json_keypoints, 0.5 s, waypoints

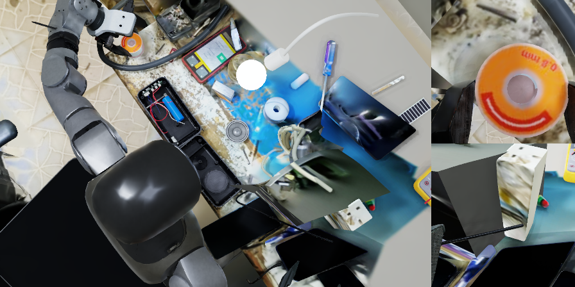R 162 -275 181, 88 37 -29, 38 -92 -5, 82. L 182 360 30, 33 -49 -81, -81 -59 3, 50. Camera 67 -94 1208, 10 13 -99, 78 -62 0
{"right": {"points": [56.2, -320.2, 216.1, 142.5, -228.1, 183.6, 181.1, -322.6, 178.8]}, "left": {"points": [142.7, 418.7, 127.2, 154.3, 339.4, 31.3, 210.5, 380.7, 29.3]}}

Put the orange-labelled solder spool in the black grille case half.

{"right": {"points": [56.2, -320.2, 216.2, 142.5, -228.0, 183.7, 181.1, -322.6, 178.8]}, "left": {"points": [143.8, 418.2, 143.0, 173.6, 351.9, 46.4, 196.8, 368.9, 46.2]}}
